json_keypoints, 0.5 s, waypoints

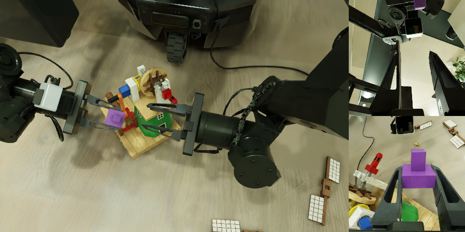R 271 -24 230, -6 98 -21, 88 -5 -47, 32. L 284 63 284, 4 -100 7, 92 1 -40, 31. Camera 516 163 642, -56 -14 -82, -25 97 0
{"right": {"points": [278.1, -141.7, 254.3, 247.9, -23.3, 242.1, 293.8, -25.6, 217.3]}, "left": {"points": [278.6, 182.5, 275.5, 307.2, 63.3, 273.8, 260.5, 62.7, 294.1]}}

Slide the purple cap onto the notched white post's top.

{"right": {"points": [282.2, -131.6, 269.8, 267.8, -12.8, 256.0, 285.8, -13.4, 247.3]}, "left": {"points": [278.9, 182.6, 275.9, 307.9, 63.4, 274.2, 260.7, 62.7, 294.7]}}
